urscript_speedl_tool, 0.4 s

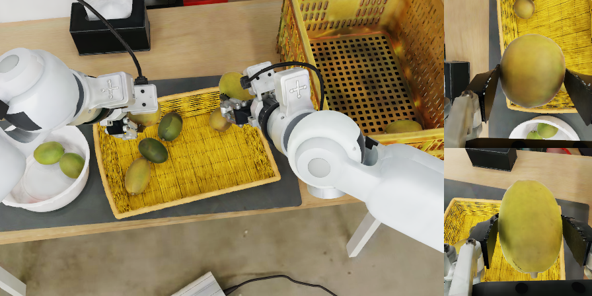R 27 678 475, -35 60 72, 92 8 38, 60. L -147 689 443, 24 86 45, 11 44 -89, 60. Camera 1003, 0 88 47, 100 0 0

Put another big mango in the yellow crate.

speedl(in_tool([0.018, 0.160, -0.010, -0.09, -0.10, -0.24]), a=5) # right
rq_move(122) # right
speedl(in_tool([-0.275, 0.028, 0.018, 0.16, -0.20, -0.41]), a=5) # left
rq_move(123) # left
